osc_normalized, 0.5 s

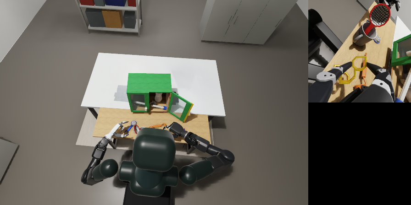R 317 -83 134, 4 77 -63, 75 39 53, 26, tips 21 69 204, 17 117 202, 3 69 135, -20 76 137, -43 84 138. L 305 192 147, 8 -99 13, 97 11 23, 83, tips 3 64 186, 7 167 177, 20 97 133, 42 104 129, 65 111 125. Camera -82 -16 1277, 49 2 -87, 9 -100 2

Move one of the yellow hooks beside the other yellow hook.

[-0.070, -0.254, -0.331, -0.515, 0.225, 0.017, 1.00, 0.000, 0.000, 0.000, 0.000, 0.000, 0.000, 0.000, 0.000, 0.000, 0.000, 0.000, 0.000, 0.000, 0.000, 0.000, 0.031, -0.220, -0.135, -0.095, 0.330, 0.016, -1.00, 0.000, 0.000, 0.000, 0.000, 0.000, 0.000, 0.000, 0.000, 0.000, 0.000, 0.000, 0.000, 0.000, 0.000, 0.000]
